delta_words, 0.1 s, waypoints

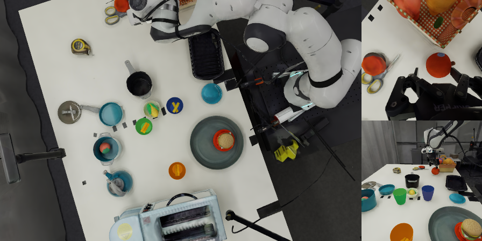R -107 1297 572, 12 97 22, 88 0 -47, 89. Camera 1369, 0 100 8, 100 0 0

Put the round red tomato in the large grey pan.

R right 19 down 13 near 7 tipaway 2 ccw 17 tipright 1 close 1
